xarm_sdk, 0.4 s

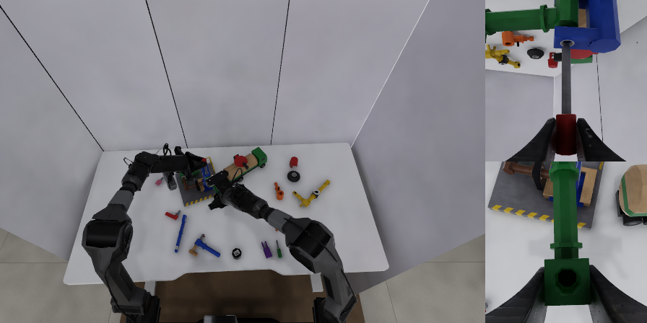R 363 61 140, 43 31 -85, 59 -81 0, 28. L 445 135 243, 41 -74 -53, 88 48 1, 15. Camera -105 -28 1071, 56 1 -83, 2 -100 -1
right.set_servo_cartesian([362.9, 61.0, 140.4, 179.9, -31.9, 36.1])
right.set_gripper_position(238)
left.set_servo_cartesian([445.1, 134.5, 242.8, 179.4, 57.7, 118.0])
left.set_gripper_position(130)

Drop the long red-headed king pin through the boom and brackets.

right.set_servo_cartesian([362.6, 61.2, 140.2, 179.9, -31.9, 36.0])
right.set_gripper_position(0)
left.set_servo_cartesian([445.3, 134.6, 237.0, 178.9, 57.3, 117.3])
left.set_gripper_position(0)
